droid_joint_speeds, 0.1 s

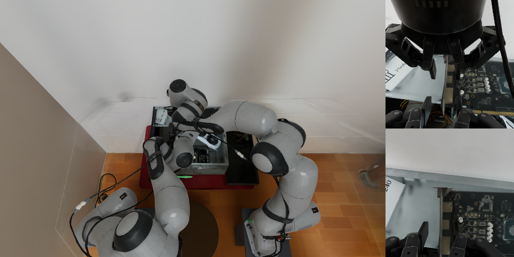R joints 12 26 33 -99 -25 128 50, 539 85 202, 19 2 -98, 10 -100 0, 40. L joints 45 -44 -90 -156 -4 186 -60, 478 78 201, 79 8 -61, 11 -99 1, 40. Camera -89 17 1222, 48 0 -88, 0 -100 0

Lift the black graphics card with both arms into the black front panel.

[0.00, 0.00, 0.00, 0.00, 0.00, 0.00, 0.00, 0.55, 0.00, 0.00, 0.00, 0.00, 0.00, 0.00, 0.00, 0.55]
